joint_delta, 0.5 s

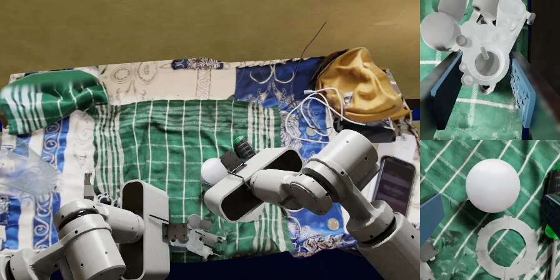R joints -52 87 48 -75 24 77 6, 504 -95 104, 35 24 -91, 57 -82 0, 78. L joints -114 -102 151 -71 -27 71 30, 391 -3 50, 1 -43 -90, -100 -1 0, 33. Camera 286 -10 865, 36 -7 -93, -5 -100 6

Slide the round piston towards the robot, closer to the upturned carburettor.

R498503500517498482496501 L495505500483496514499520
